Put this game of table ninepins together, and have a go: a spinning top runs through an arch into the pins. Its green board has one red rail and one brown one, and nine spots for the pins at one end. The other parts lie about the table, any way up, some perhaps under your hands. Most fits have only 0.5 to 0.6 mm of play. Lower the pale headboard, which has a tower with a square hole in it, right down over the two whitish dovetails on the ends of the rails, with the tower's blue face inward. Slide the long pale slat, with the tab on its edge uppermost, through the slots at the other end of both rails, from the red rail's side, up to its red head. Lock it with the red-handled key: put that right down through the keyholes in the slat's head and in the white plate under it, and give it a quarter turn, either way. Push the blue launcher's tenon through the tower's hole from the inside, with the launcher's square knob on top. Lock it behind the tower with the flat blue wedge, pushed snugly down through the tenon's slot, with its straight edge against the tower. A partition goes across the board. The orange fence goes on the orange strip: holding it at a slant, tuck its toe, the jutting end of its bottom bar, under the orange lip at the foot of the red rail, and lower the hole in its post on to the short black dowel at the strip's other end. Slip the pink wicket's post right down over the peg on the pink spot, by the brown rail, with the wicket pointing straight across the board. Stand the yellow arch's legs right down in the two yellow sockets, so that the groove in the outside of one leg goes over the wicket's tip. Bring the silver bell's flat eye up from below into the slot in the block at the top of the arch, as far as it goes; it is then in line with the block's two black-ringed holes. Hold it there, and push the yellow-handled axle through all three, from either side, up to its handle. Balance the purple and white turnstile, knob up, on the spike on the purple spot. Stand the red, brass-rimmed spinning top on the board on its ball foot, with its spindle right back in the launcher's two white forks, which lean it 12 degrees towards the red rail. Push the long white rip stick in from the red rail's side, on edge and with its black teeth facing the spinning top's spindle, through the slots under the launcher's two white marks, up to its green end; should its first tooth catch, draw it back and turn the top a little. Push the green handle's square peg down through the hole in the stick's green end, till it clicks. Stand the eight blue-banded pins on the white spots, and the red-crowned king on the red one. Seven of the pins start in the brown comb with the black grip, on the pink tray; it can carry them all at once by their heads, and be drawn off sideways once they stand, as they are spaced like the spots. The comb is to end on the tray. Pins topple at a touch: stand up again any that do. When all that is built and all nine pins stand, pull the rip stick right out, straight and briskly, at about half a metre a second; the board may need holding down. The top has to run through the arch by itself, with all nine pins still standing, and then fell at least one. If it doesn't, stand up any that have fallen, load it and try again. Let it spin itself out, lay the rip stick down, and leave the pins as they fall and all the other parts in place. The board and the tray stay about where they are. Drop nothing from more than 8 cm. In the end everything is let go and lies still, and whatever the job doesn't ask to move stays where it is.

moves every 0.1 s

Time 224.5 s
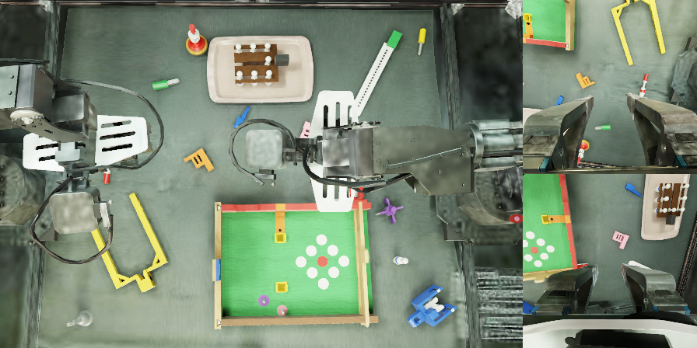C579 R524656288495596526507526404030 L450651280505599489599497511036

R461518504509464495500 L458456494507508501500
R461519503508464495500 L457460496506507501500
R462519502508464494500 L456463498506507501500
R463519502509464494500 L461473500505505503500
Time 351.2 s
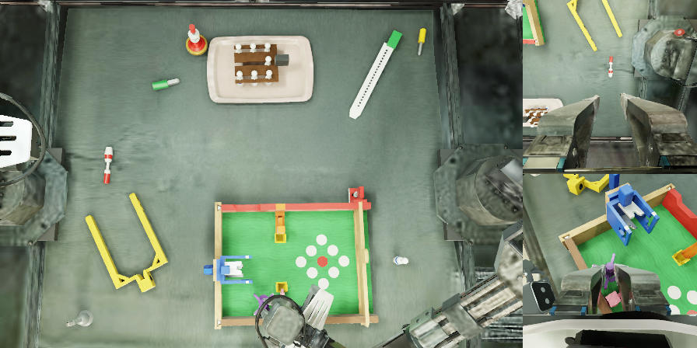C579 R504700227438570536451500413010 L426634279499600500600501500022

R500504501
R499503500
R500503500
R500503500
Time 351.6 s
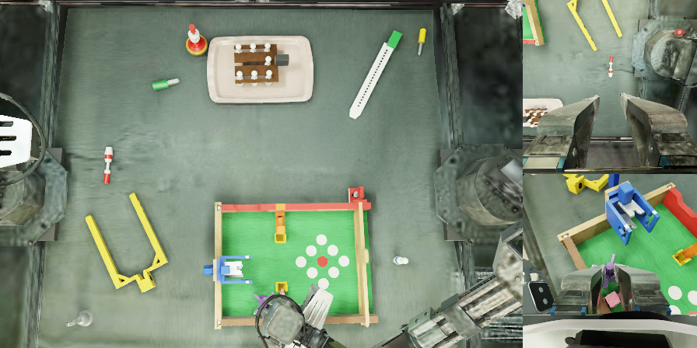C579 R504701227437569536451501413010 L426634279499600500600501500022

R500502500
R500502499
R500502500
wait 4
R500501500
R499500501
hold
R499499502
R499499501500500500521
R499499502500500500521
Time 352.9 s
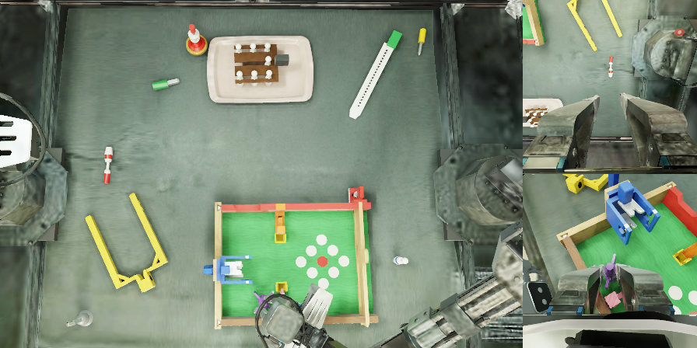C579 R504701227438569536451501413014 L426634279499600500600501500022

R499499502500500500516
R500499503
R500499503
R500498502
R499498502
R499498501
R500498501
R499498500
R499498500
R499498500
R499498500
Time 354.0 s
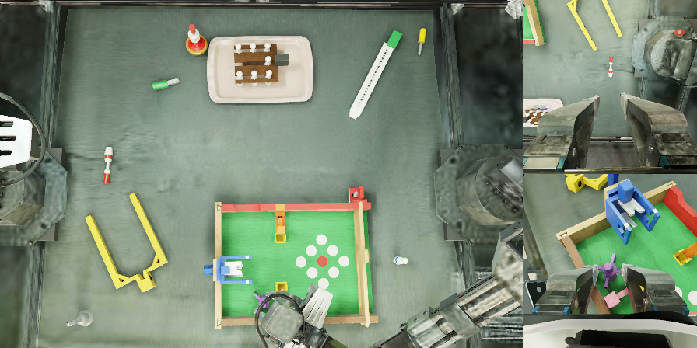C579 R504702228438570536451501413029 L426634279499600500600501500022

R499498499
R499498499
R499498499
R499498499
R499498499
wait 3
R502480495498500502500 L513505506499492500513
R503460489497500504500 L527509511499483499513
R505451506496507503500 L541514522498473498508
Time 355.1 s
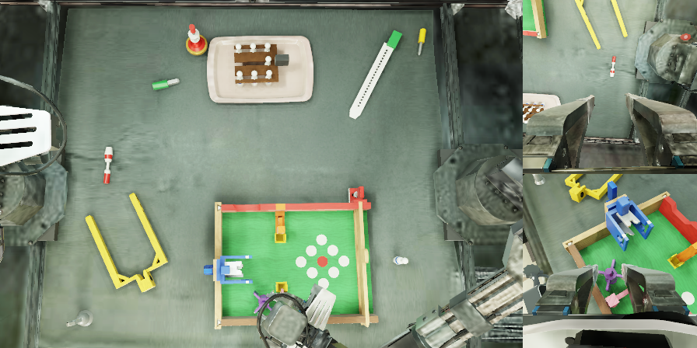C579 R504696227437569535450499413029 L430636281499600499600501508033

R507452522496512501500 L549515528498468496500
R509457538495517499500 L550517535498465495500
R511461547494520498500 L549518538498464494500
R514464549493521497500 L545519542498465493500
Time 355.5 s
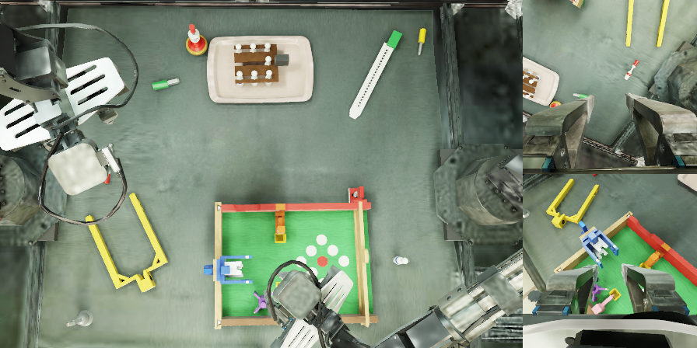C579 R508678240445572543433494426029 L448644294504600497585499553034

R517465548492521496500 L542519545498466493500
R522468546491520495500 L536520548498466493500
R525470544491520495500 L533520551499466493500
R530470542490520495500 L529521553499467493500
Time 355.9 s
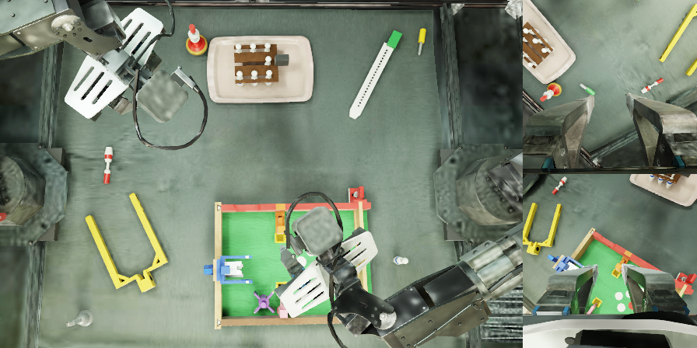C579 R516665257461579547417491445029 L460653312510599497555497583034

R532472540489519494500 L526521554499468493500
R536472537488518494500 L521521555499469493500
R539474534488518493500 L518521557499469493500
R543474528487517494500 L513522557499470493500
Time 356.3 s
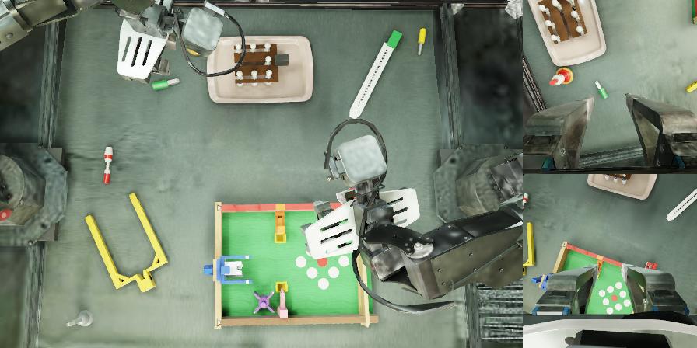C579 R529654271477588541406491467029 L467664331515599499519498598034

R545475525486515493500 L510523558499470493500
R548477520485514493500 L506524557500470493500
R549478517484513493500 L504524557500471493500
R550479511484512494500 L499528552500473494500
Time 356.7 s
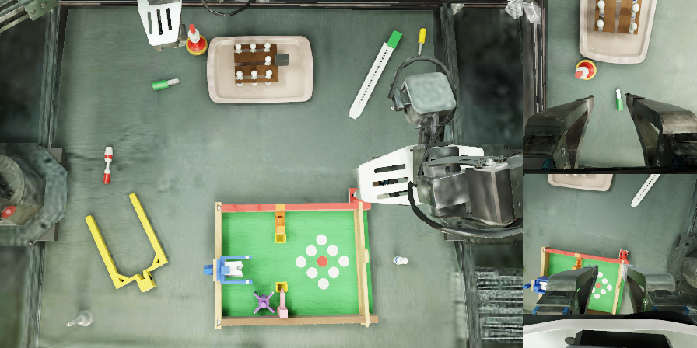C579 R547644279489596527401493486029 L467677350519598503483501599034

R551480507484511494500 L495532546499475495500
R550481501484508495500 L500524533501484494500
R550482498484507495500 L506517521503491494500
R541487493486504495500 L505506509503496496500
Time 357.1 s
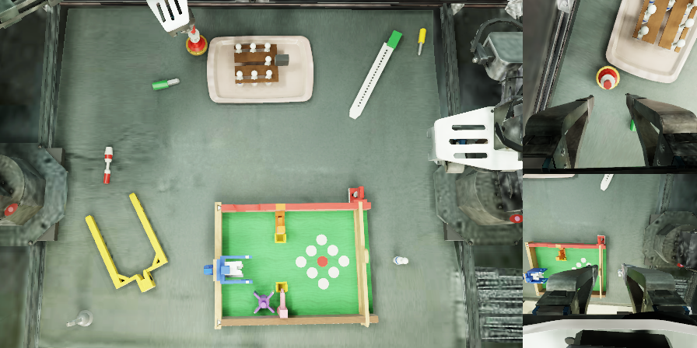C579 R567635281495599509400495497029 L467687361523597507465502594034

R534491491488502494500 L502499503503498497500
R517498492492500494500 L500495501
R503502496496500496500 L500493501
R495504498498500497500 L500492500
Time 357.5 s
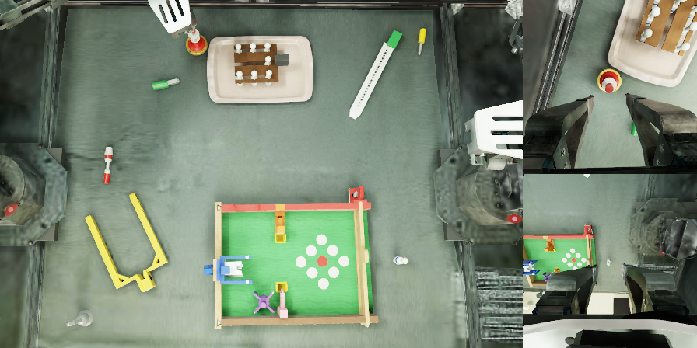C579 R575632279497600501400497499029 L468688361524597508465501594034

R494504498499500497500 L500492500
R493504499499500497500 L500492500
R493504499499500497500 L500493500
R494504500 L500495500
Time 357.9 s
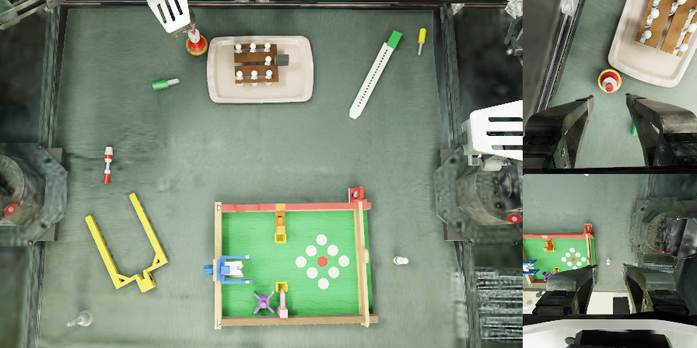C579 R574633279499600501400499499029 L468687361525596509464501593034

R496503500 L501497500
R498501500
hold
hold
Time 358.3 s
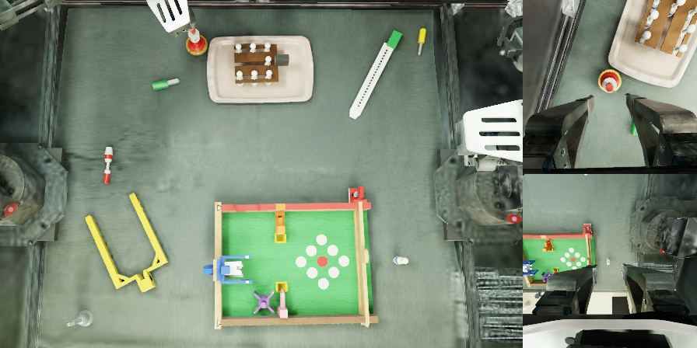C579 R573633279500600500400500499029 L468686361525596509464501593034

hold
L502506500
L503511498500499500500
L503515499499497500500
L502519500499497501500
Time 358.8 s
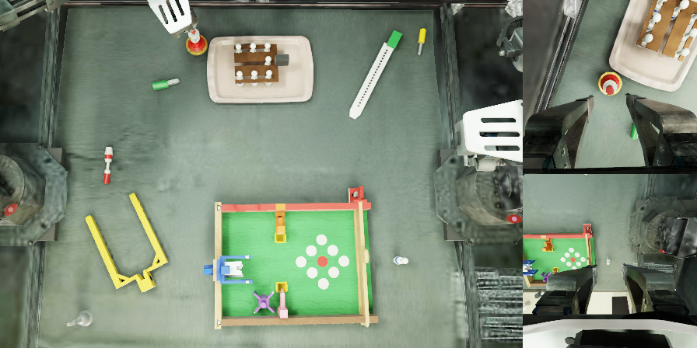C579 R573633279500600500400500499029 L468688362526596510462500592034

L501516500
L500512499
L500508498
L500508497
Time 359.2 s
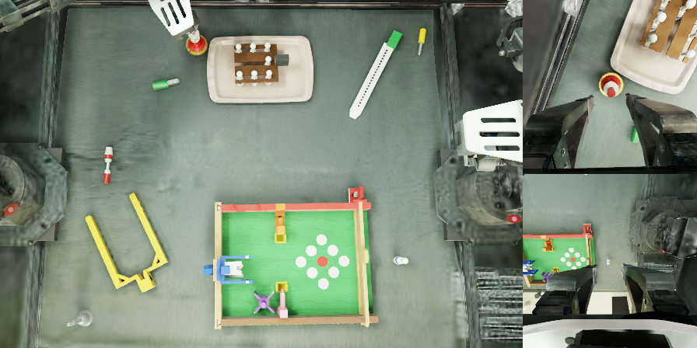C579 R573633279500600500400500499029 L468690362526596511460500592034

L500507498
L501507498
L500505498
L500503499
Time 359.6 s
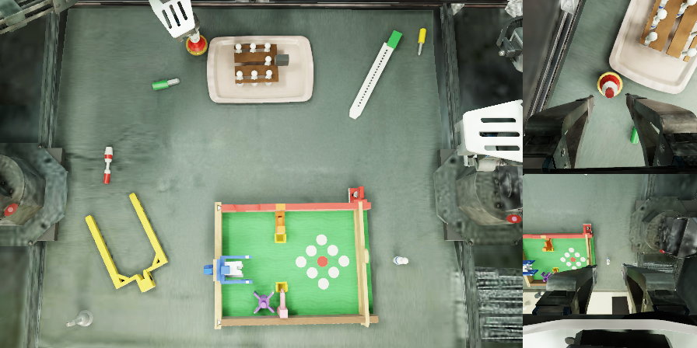C579 R573633279500600500400500499029 L468691362525596510461501592034

L500506499
L501509500
L501509500
L501506500
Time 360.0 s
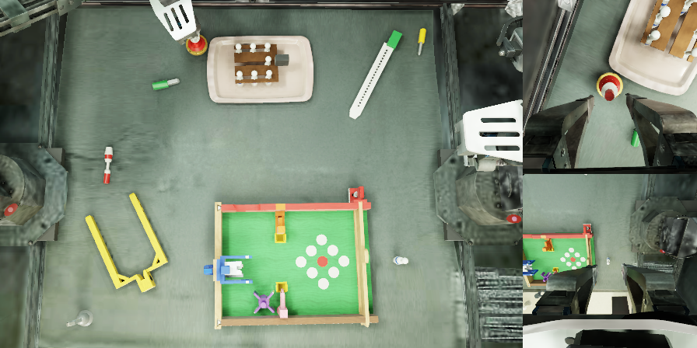C579 R573633279500600500400500499029 L469694362525596510461501592034

L501506499
L501507500
L501509500
L501507500
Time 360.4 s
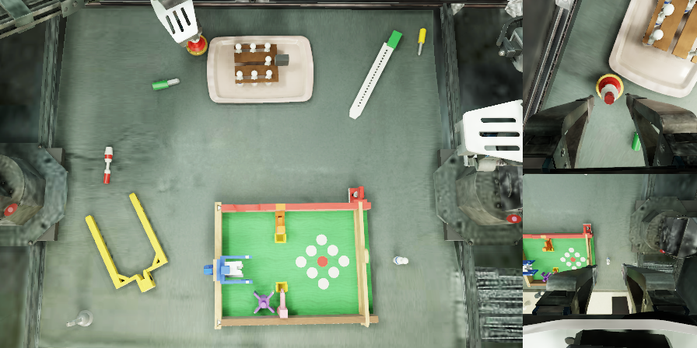C579 R573633279500600500400500499029 L469696362525596510461501592034

L501504500
hold
hold
hold
hold
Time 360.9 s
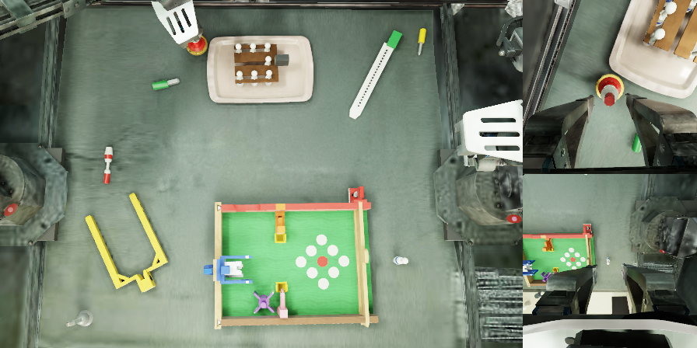C579 R573633279500600500400500499029 L469697362525596510461501592034

L500499500500500500465
L500500500500500500465
L501500500500500500479
L500500500500500500490
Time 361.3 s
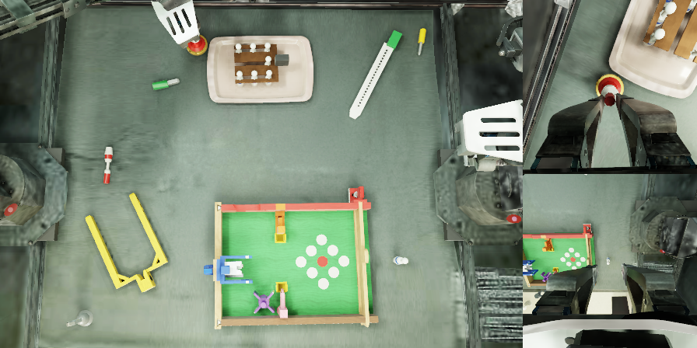C579 R573633279500600500400500499029 L469697362525596510461501592010

L500499500500500500490
L500500500500500500490
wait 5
L492485503501499499490
L484470505501498498490
L500450497502501497490
L516438490503503496490
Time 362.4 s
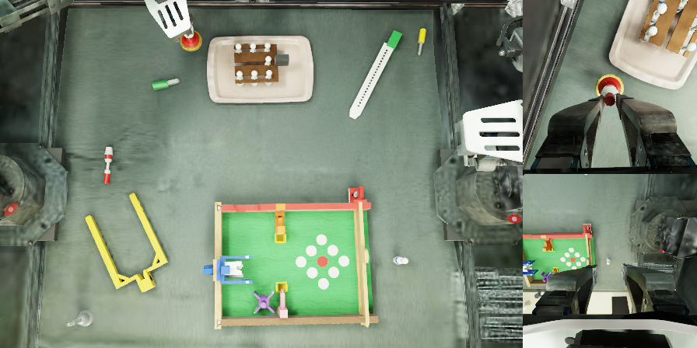C579 R573633279500600500400500499029 L467688361525596509461501592010

L533441477502506496490
L542447465501508495490
L542461458499509497490
L541472456499509498490
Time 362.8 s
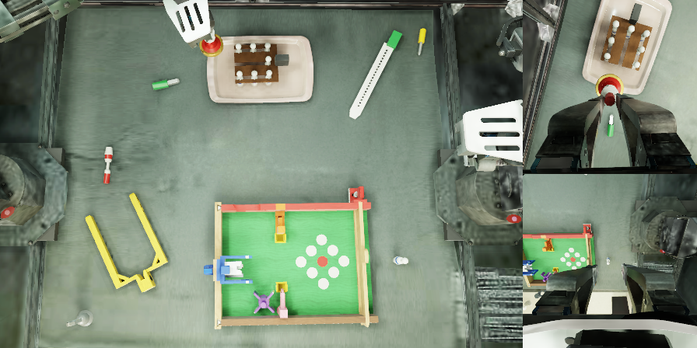C579 R573633279500600500400500499029 L481674348528596506470503595010

L539475453499509498490
L538478450498509498490
L535479448498509497490
L533480447498509497490
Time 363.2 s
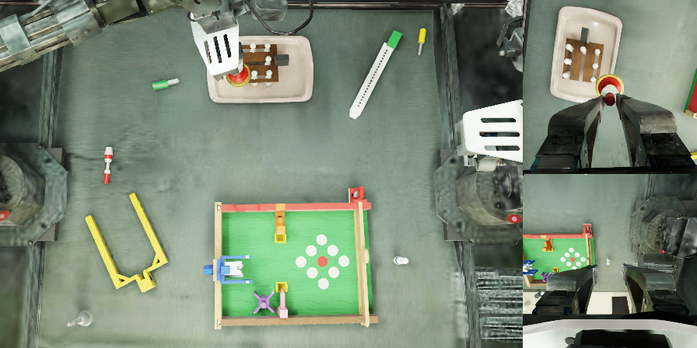C579 R573633279500600500400500499029 L494668330530595500481506598010

L531483444498509497490
L529485442498509497490
L526487440498509497490
L524489439497509497490
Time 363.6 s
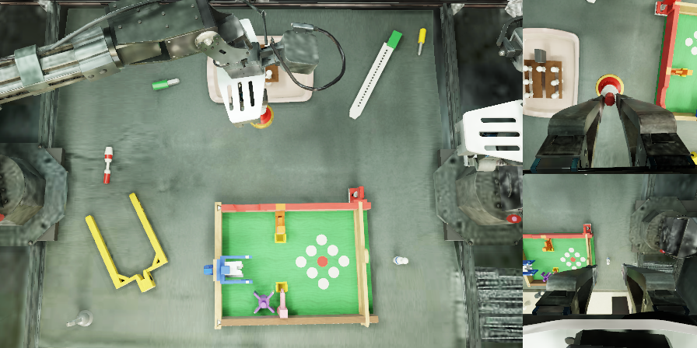C579 R573633279500600500400500499029 L503665309531595494493509599010

L521492438497509498490
L519494437497509498490
L515497437497509498490
L513498436497510497490
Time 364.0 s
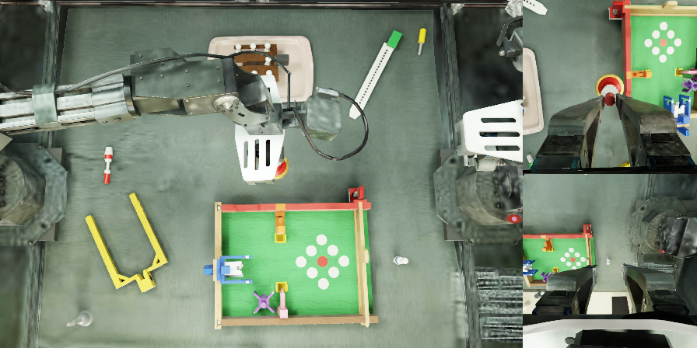C579 R573633279500600500400500499029 L509665287530594486504513599010

L509506437497509498490
L505513437497509500490
L501518438496509500490
L499523440496508500490
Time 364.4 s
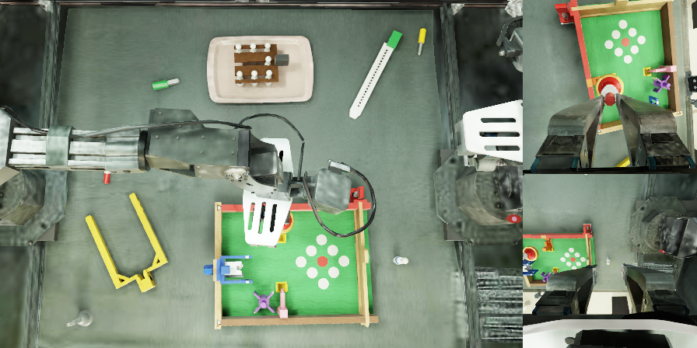C579 R573633279500600500400500499029 L512670264528594479516517597010

L496530445497507500490
L494536449497507500490
L491543461498505500490
L490548472498503500490
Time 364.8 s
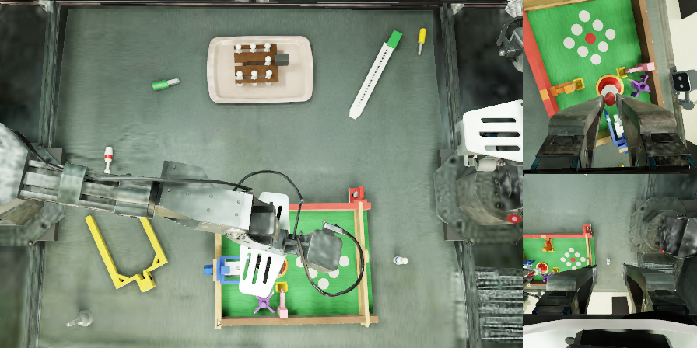C579 R573633279500600500400500499029 L510684247526593474523520595010

L485533486499502499490
L481516495499501497490
L478507501499500498490
L477503502500500498490
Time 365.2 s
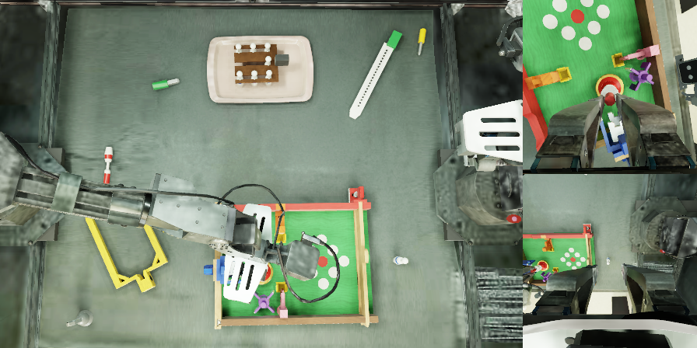C579 R573633279500600500400500499029 L503694245525593473524521595010

L484501501
L493497499
L497496499
L498496499
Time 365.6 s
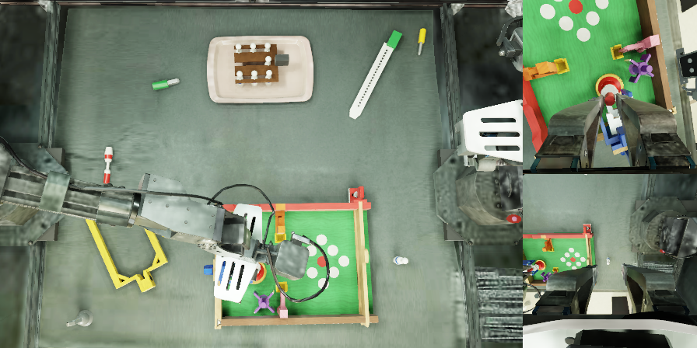C579 R573633279500600500400500499029 L500694245526593473524521595010

L498496499
L499496499
L500496500
L501496500
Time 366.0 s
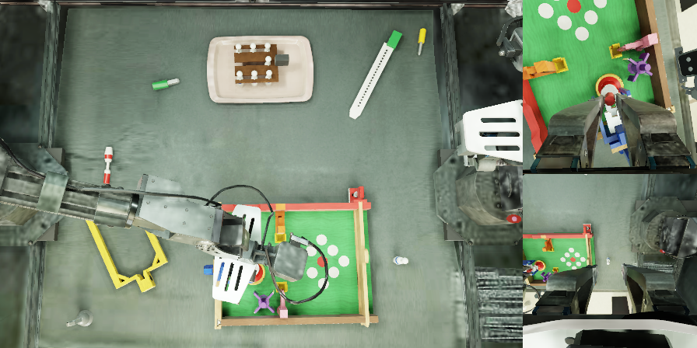C579 R573633279500600500400500499029 L500694245526593473524521595010

L501497501
hold
hold
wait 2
L502500501499500501490
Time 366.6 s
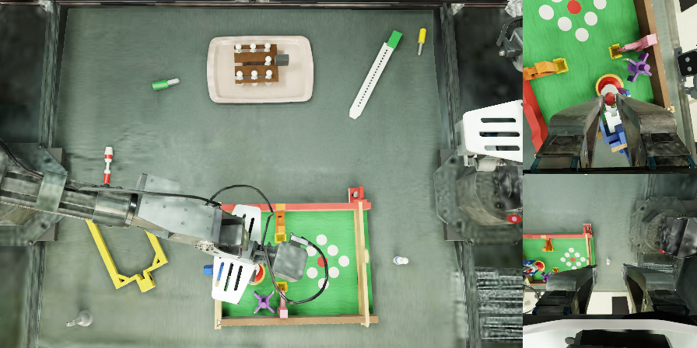C579 R573633279500600500400500499029 L500693245526593473525520595010

L504500501498499502490
L502502502498499502490
L502505503
L500507503499499502490
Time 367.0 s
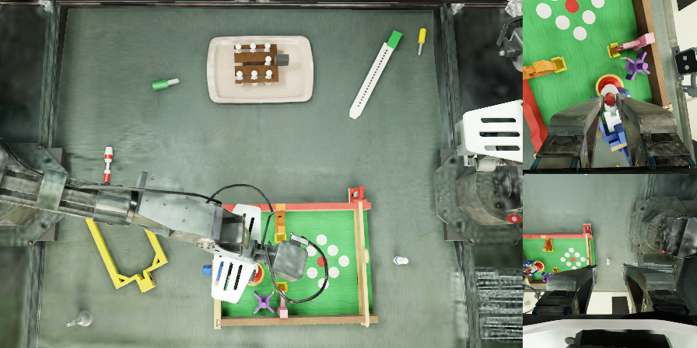C579 R573633279500600500400500499029 L499693244525593472525522594010

L500507503
L500507503
L499508502
L500508503
L500508503
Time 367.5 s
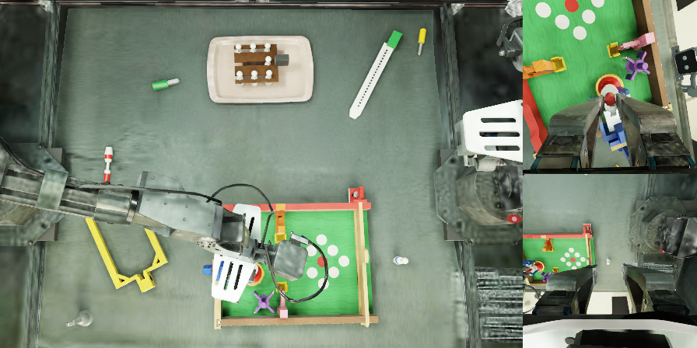C579 R573633279500600500400500499029 L499693244525592471525523594010

L501508502
L501507503
L501505502
L502503502
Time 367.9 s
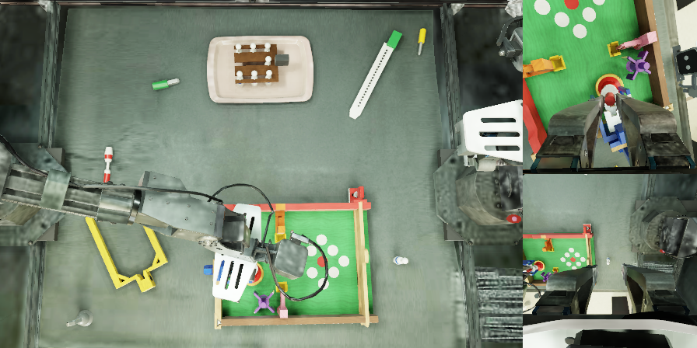C579 R573633279500600500400500499029 L499694244524593471524524594010

L500500500
hold
L500500500
L500499500
hold
L498498500
L496498500501501499490
L494498501
L492497501
L492498500
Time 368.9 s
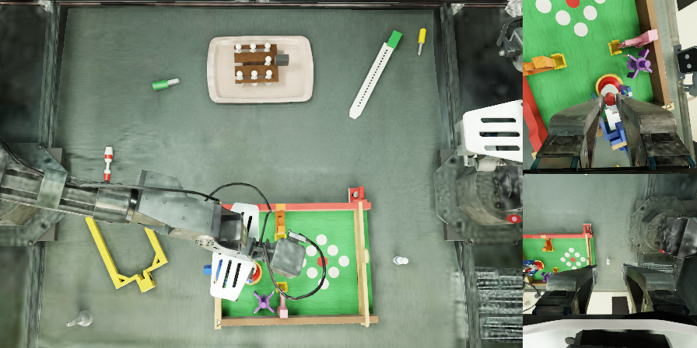C579 R573633279500600500400500499029 L498694245525593471524523594010

L494498499
L495498498
L495498498
L495498498
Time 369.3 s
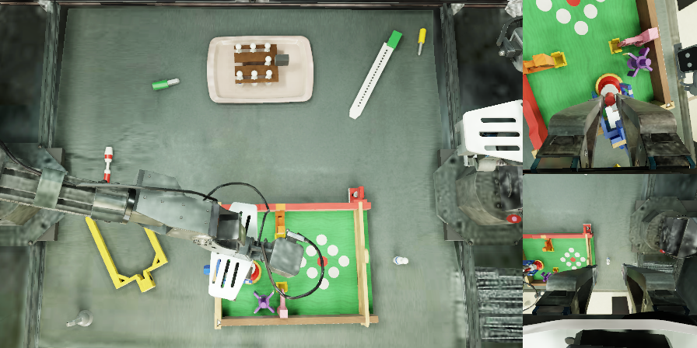C579 R573633279500600500400500499029 L498694245525593471524523594010

L495498498
L496498498
L497498498
L497498498
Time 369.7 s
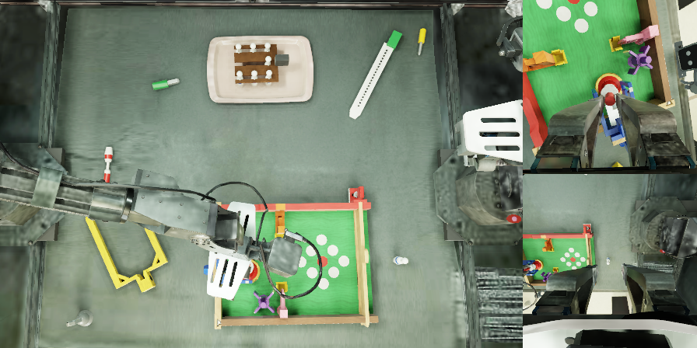C579 R573633279500600500400500499029 L497694245524593472524523594010

L498499498
L499499498
L499498498
L498499498
L497499498
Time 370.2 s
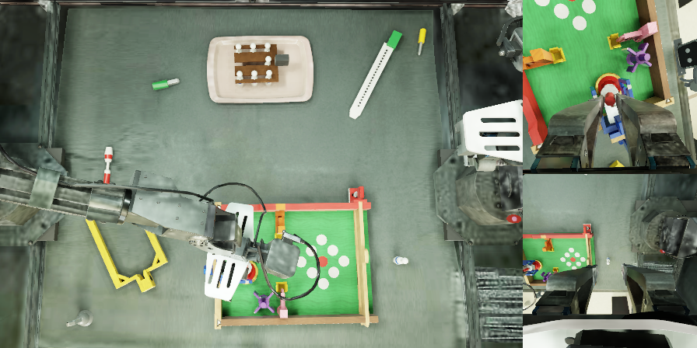C579 R573633279500600500400500499029 L496694245524593472524522594010

L496499499
L496498500
L496499500
L497499501
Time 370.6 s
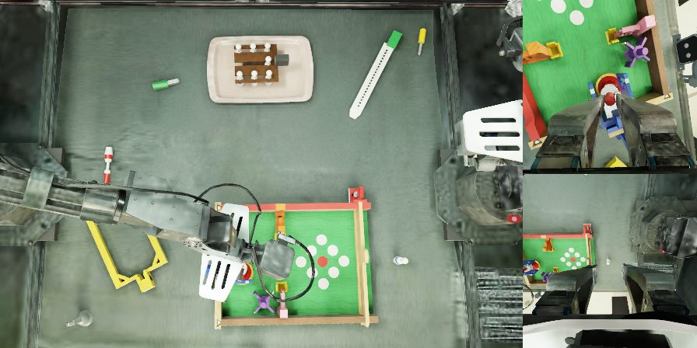C579 R573633279500600500400500499029 L494694245524593472525522594010

L498498501
L498498500
hold
L499500501
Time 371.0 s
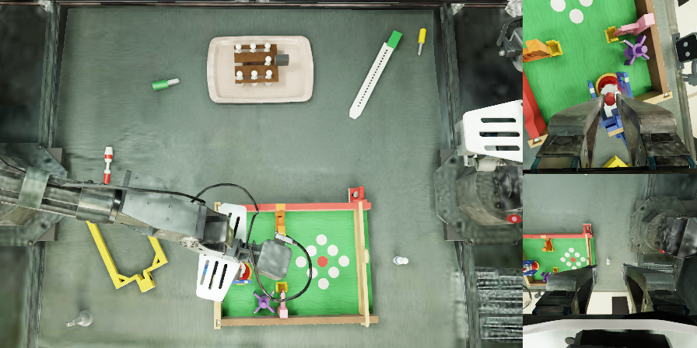C579 R573633279500600500400500499029 L493694245524593472525522594010

hold
hold
hold
hold
L499500501500499500514
